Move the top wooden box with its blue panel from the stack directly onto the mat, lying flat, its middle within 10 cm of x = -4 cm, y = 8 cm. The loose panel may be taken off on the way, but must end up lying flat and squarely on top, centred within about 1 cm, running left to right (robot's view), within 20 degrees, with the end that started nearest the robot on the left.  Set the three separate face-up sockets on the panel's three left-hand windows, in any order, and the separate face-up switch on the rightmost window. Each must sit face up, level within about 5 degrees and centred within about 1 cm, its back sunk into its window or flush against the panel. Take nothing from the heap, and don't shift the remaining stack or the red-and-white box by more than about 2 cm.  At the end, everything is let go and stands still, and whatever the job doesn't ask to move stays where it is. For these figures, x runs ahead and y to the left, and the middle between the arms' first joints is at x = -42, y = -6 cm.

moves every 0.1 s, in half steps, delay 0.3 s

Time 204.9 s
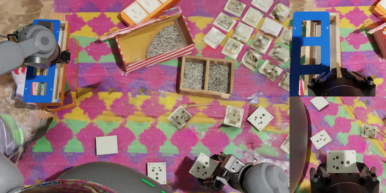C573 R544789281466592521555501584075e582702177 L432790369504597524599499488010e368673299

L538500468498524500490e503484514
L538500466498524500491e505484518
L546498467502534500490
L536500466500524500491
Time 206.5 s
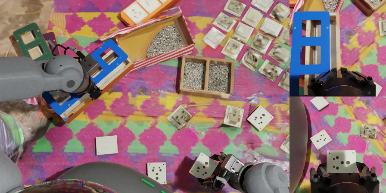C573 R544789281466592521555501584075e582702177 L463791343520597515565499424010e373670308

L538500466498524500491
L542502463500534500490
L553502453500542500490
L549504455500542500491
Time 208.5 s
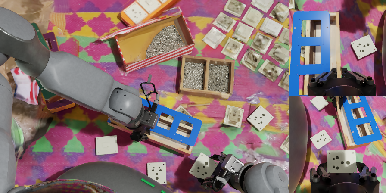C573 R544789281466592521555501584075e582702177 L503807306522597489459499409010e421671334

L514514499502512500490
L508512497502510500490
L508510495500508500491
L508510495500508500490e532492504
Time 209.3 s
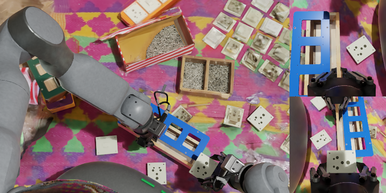C573 R544789281466592521555501584075e582702177 L507813302521597486445499416010e433671335

hold
hold
hold
hold
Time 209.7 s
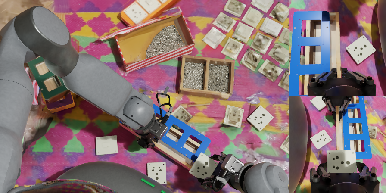C573 R544789281466592521555501584075e582702177 L508814302521597486444500417010e436672335

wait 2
L500514500
L500528500
L498532498
L496526500
L498522500
L498520500e516506497
L498514498500500500514e516500499
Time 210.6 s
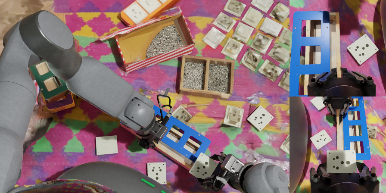C573 R544789281466592521555501584075e582702177 L508819302521597486444500417010e439674334

L498504502500500500511
L500500504500500500509
L496502502
L494484500
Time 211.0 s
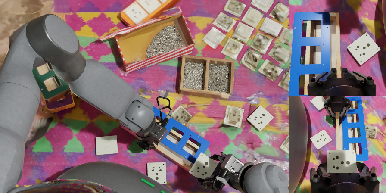C573 R544789281466592521555501584075e582702177 L508820302521597486443500418019e440674333

L496464500
L498452498
L498452496
L498470494
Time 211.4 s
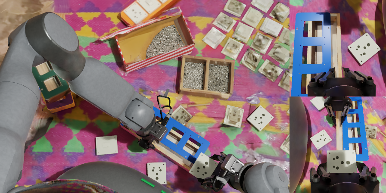C573 R544789281466592521555501584075e582702177 L508817303521597486443500418020e439672334

L500490496e504488504
L498500496e508494501
hold
hold
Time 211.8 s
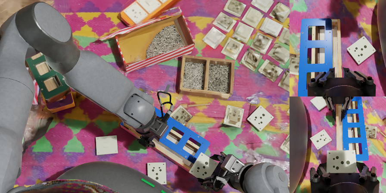C573 R544789281466592521555501584075e582702177 L508811302521597486444500417020e438668336

hold
hold
L497502512500500500516
L498502524500500500516
L499506548502500502511
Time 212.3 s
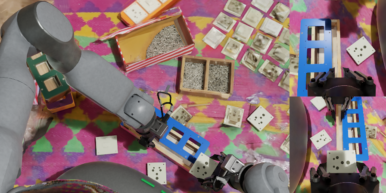C573 R544789281466592521555501584075e582702177 L508811302521597485443500418022e438667336

L502508560
L503518544
Re488508495 L501528520
Re486510493 L496530502
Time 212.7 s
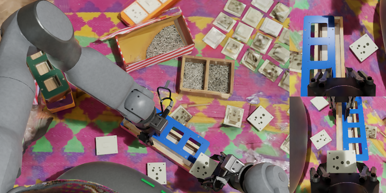C573 R544789281466592521555501584075e581703176 L508812309520597485443499418035e439667336

L496526500
L500514502500500500478
L500506500500500500478
L500502502500500500485
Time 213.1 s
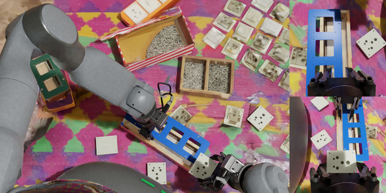C573 R543789281466592521555502584075e580703176 L508817311520597486444500417035e440669336

L498500500500500500491
L498490500500500500491
L500480500500500500491
L493480488
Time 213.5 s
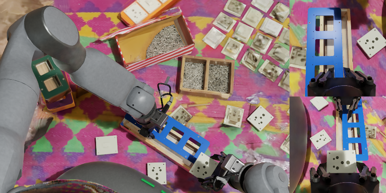C573 R544789281466592521555501584075e580704176 L508818311520597486444500417023e440669335

Re486510493 L484486471
Re484512493 L478494463
L480500465
L487508479
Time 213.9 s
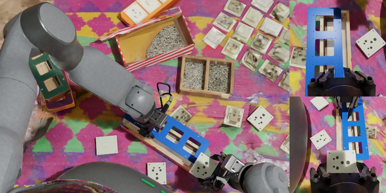C573 R544789281466592520555501584075e580704176 L507815309520597486444500417023e439668336

L493514490
L498516498
L500516500e516502499
Re482512493 L500510500500500500514e516498499
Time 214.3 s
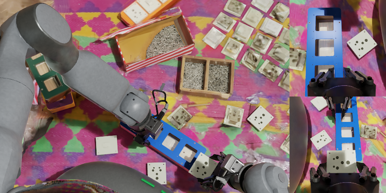C573 R544789281466592521555501584075e578705175 L504816305520597486444500417024e438669336

Re480514493 L502502504500500500509
R496498502 L502500504500500500506
hold
L500484500
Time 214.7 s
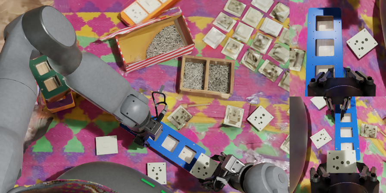C573 R543789281466592521555502584075e577706175 L504818305520597486444499417032e439669336

L500470500500504500500
L490452499500518498500
Re482512495 L478444501500530498500
R485506511e476520506 L466458502498534500540
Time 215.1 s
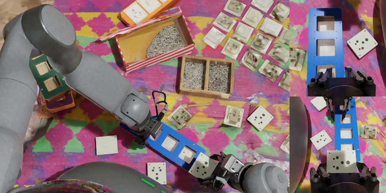C573 R544789281466592521555501584075e576707175 L504815305520597485443500418032e439666336

R470508526 L462476502498536500540
R460516538 L454492503500532500540
R451520545 L452498505500528500530
R443522548 L450502503498526502519
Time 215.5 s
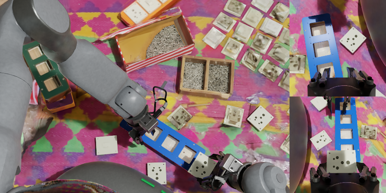C573 R541789283466592521555501584075e573710177 L499807305517597480425500434062e438658339

R462514532e462528530 L468500504500514502509
R462516530e456528529 L469500508500514500500
R455518539 L462500506500520498500
R443520548 L449502507500524500500
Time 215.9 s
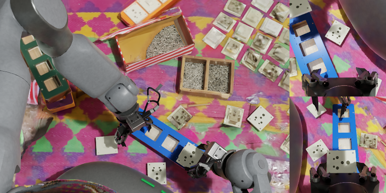C573 R532793292466592521554501584075e567715186 L490807306513596477414500449092e437654340

R460516536 L464502502498516502500
R460518534e456520535 L466500504498516502500e486496501
R457520541e449522541 L459502507500522500500e482496501
R439518550 L453502509500522500500
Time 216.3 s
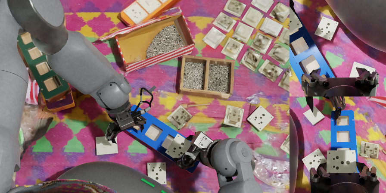C573 R523795299465591521555501584075e560719193 L482807306511596475409499460092e436652340

R458514535 L468502506500516500500
R460520532 L470502506500516500500
R458526537 L468502504500522500500
R449526541 L466504506500522500500
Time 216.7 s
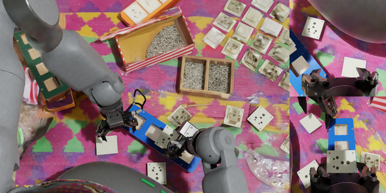C573 R514799308466591521555501584075e552722202 L474807307507596473403500475092e434651340

R462518530 L480502505500516500500
R479522515 L480514505500510500500
R492524507 L478522503500510500500
R494524504 L472524500500508500500
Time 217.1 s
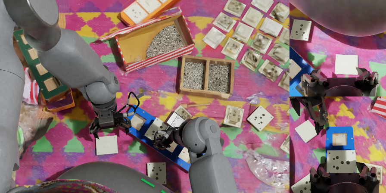C573 R507803315465591521555501584075e547723208 L469808308503596472401500488092e435651340

R494518504 L478520499500506500500
R496512502 L488512499
R498506500 L494512500
L498514498
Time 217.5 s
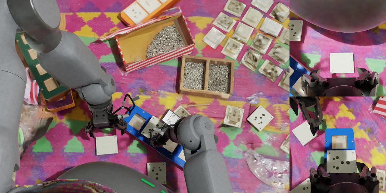C573 R506806316466591521555501583075e545723210 L465812308502596472400500492092e435652340

L498516498
L500514498
L500514498
L500512498
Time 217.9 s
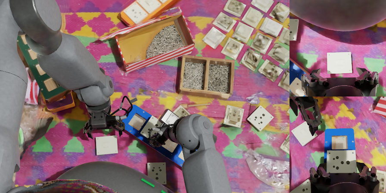C573 R505807316466592521555501584075e544723211 L463815307502596472400500493092e436655340

L500508498
hold
hold
hold
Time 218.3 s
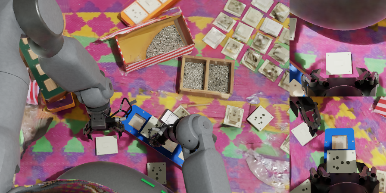C573 R505807316466592521555501584075e544723211 L463816307502596472400500493092e436656339

hold
R502506498
R500512498
R500510498
R500510498
R500512496
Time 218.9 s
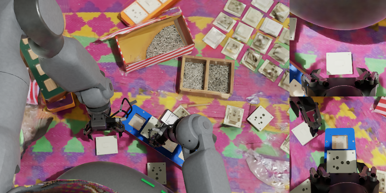C573 R505808316466592521554501584075e544723211 L463817307502596472400500493092e436656339

R500510496
R498504496
hold
hold
